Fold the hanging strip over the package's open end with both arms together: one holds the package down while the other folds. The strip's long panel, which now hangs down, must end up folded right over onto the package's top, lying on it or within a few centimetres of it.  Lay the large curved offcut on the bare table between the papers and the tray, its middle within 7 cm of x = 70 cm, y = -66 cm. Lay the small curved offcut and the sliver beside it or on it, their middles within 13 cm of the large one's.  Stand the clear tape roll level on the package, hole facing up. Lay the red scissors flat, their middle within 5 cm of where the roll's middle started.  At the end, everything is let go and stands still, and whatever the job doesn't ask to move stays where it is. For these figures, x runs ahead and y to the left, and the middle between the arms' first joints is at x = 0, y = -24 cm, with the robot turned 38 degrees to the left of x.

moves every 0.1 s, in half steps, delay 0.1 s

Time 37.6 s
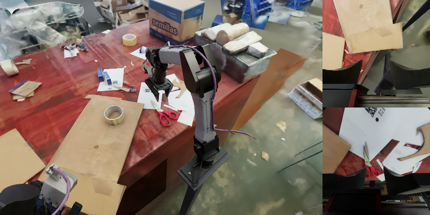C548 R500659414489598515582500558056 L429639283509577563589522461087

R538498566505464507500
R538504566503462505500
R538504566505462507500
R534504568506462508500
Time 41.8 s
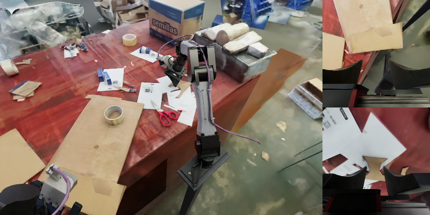C548 R521670454469594515544499590056 L429639283509577563589522461087

R503518487
R503518487
R503518487
R502514488
R502508491
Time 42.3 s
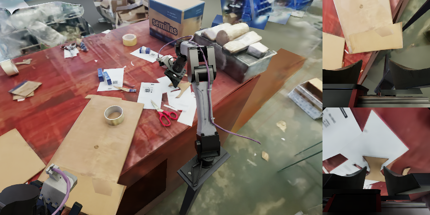C548 R521671453469594515544500590056 L429639283509577563589522461087

R501508493
R502508491
R502506491
R501506493
R501506493
R501506493
R501506493497500497460
R501506493497500497460
R502508491496500499460
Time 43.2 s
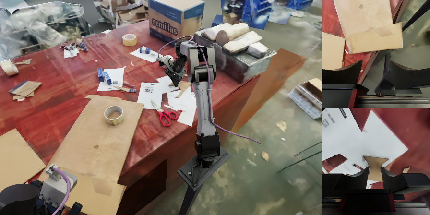C548 R521671453470594515544500590040 L429639283509577563589522461087

R502508491496500499460
R501508490496500499460
R501508490
R502508491
R501508490
R501508490
R501508490
R501508490
R501508490
R501508490
R502482491
R502456491
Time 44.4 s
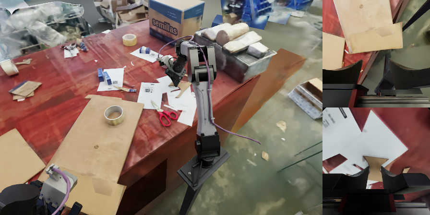C548 R521671453469594515544500590040 L429639283509577563589522461087

R500430497
R497408519508500499490
R496426526513500500490
R496454523511500499490
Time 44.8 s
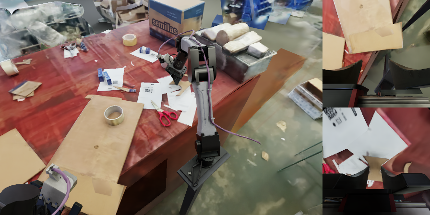C548 R522663450470595510544505590036 L429639283509577563589522461087

R498474512508500499469
R498476512508500499500
R524472512506502500500
R500500500500500500500
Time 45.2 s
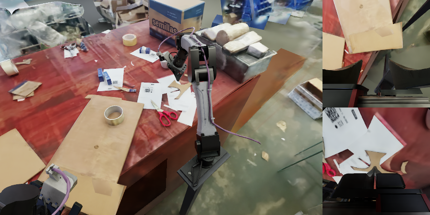C548 R522662450470595510544504590000 L429639283509577563589522461087

R500500500
R494502500
R497502495
R494500495
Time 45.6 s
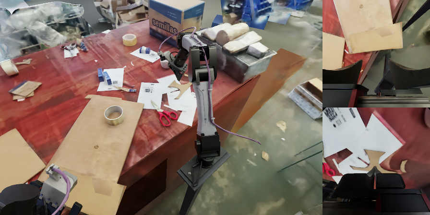C548 R523661451470595511545504589000 L429639283509577563589522461087

R494500495
R495500496
R494498498
R494498498
R496496499
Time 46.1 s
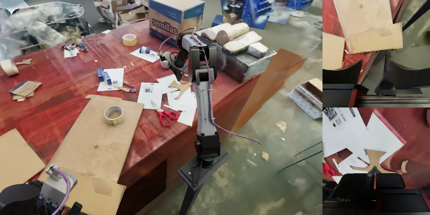C548 R523662450470595511545504589000 L429639283509577563589522461087

R498496499
R498494499
R499494502
R499492502
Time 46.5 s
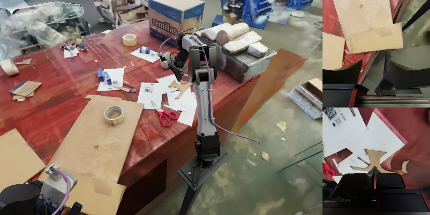C548 R523663450470595510545505589000 L429639283509577563589522461087

R499492502
R497492497503500500540
R495494490503502500540
R494494485504502498540
R493488481506502500518
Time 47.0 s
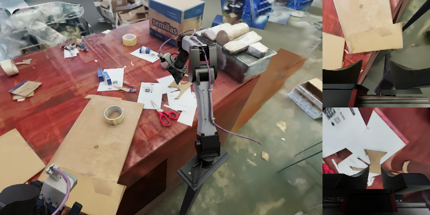C548 R523664449470595510545505589042 L429639283509577563589522461087

R493484486506502500512
R495484490
R495488496
R497490497
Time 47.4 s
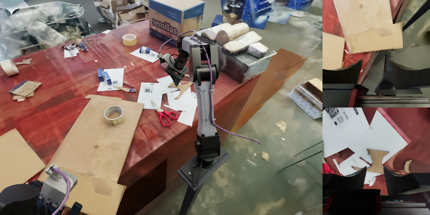C548 R522663448470595512545503589056 L429639283509577563589522461087

R496490499
R497488500
R497490500
R498492499
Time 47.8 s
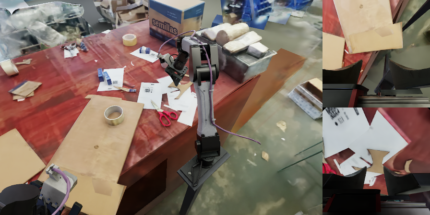C548 R522663447470595512546503589056 L429639283509577563589522461087

R500496500
hold
hold
hold
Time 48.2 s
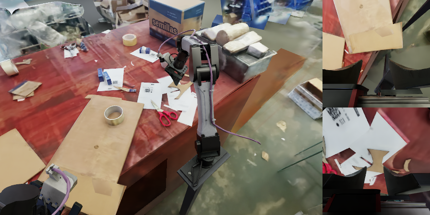C548 R522662447470595513546502589056 L429639283509577563589522461087

R503518503
R503532505
R503534503
R506538500
R506540500
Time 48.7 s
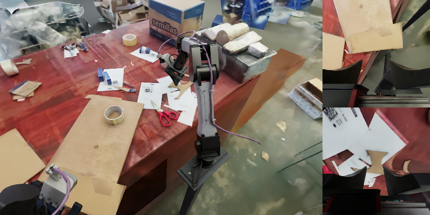C548 R522664449470594515546500589056 L429639283509577563589522461087

R507542498
R508542496494500498500
R508542496493500499500
R507544495493500499500
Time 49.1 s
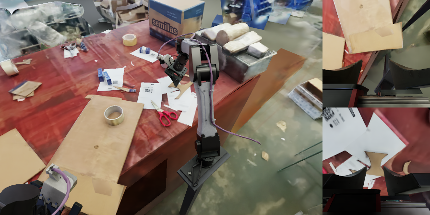C548 R522666449470594516546499589056 L429639283509577563589522461087

R507546495493500499500
R508548494491500498500
R508544494491500498500
R508540494493500499500
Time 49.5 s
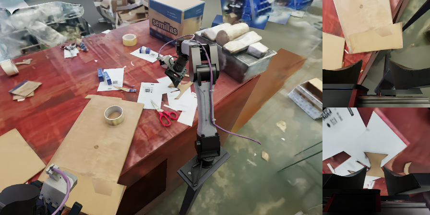C548 R522667449470594517546498589056 L429639283509577563589522461087

R506540492490500499500
R508538491490500499500
R508534494492500501500
R508534494490500499500
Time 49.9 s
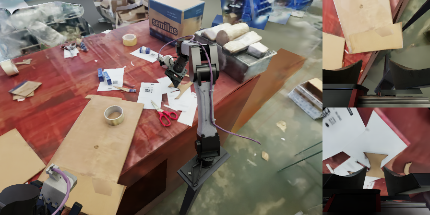C548 R522668449470594517546498589056 L429639283509577563589522461087

R505532494493500499500
R501520496
R501508498
R501508498
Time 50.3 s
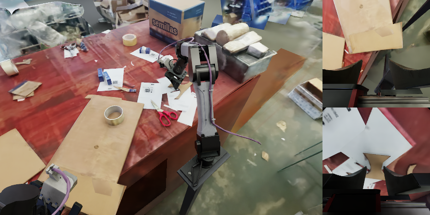C548 R522671449471594515546501589056 L429639283509577563589522461087

R501508498
R501508498
R501508498
R501508498
R501508498
R501508498
R501506498
R501506498497500500460
R501506498497500500460
R498506493496500502460
R498506493496500502464
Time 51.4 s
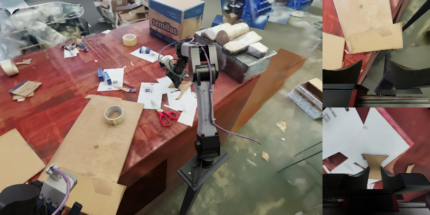C548 R522671449471594516546499589037 L429639283509577563589522461087

R498506493496500502464
R498506493496500502464
R498506493
R498506493
R498508493
R498508493
R498506493
R498506493
R498506493
R498506493
R497494497
R497484500
R496462505
R498444506
